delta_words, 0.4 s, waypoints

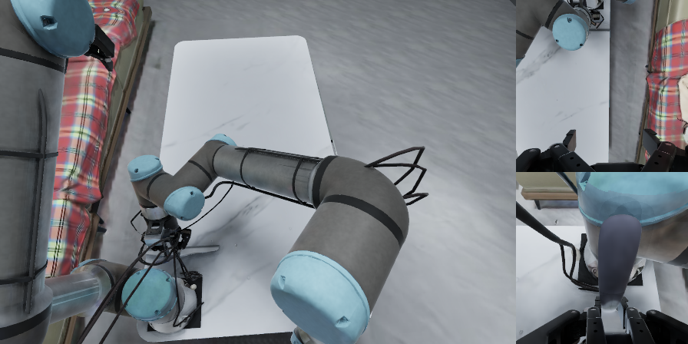R -257 843 241, 2 93 -38, -100 0 -7, 26. L -351 393 493, -2 96 29, -100 0 -7, 88. Camera 961, -1 85 52, 100 1 0

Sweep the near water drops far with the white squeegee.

R left 2 down 4 away 32 tipaway 2 close 25 L right 0
